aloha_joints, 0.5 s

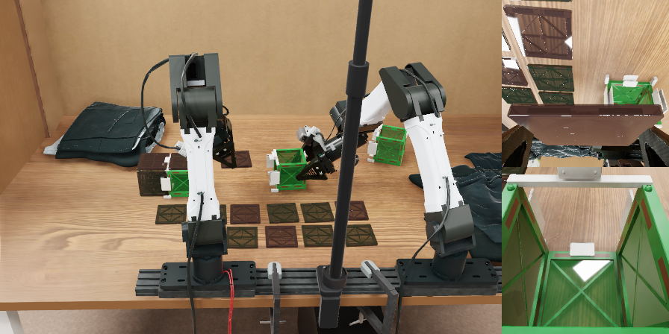R joints 20 129 80 -17 -55 -63, 389 29 42, -5 84 -54, 100 6 1, 78. L joints 5 99 75 -69 28 -89, 303 204 137, 1 -47 -88, 100 8 -3, 74. Camera -862 171 862, 84 -1 -54, -1 -100 0
[0.093, 1.720, 1.304, -1.204, 0.481, -1.545, 0.81, 0.349, 2.260, 1.390, -0.298, -0.955, -1.093, 0.85]

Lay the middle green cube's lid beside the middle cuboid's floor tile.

[0.316, 1.628, 1.109, -1.215, 0.479, -1.274, 0.74, 0.339, 2.245, 1.409, -0.303, -0.955, -1.080, 0.72]
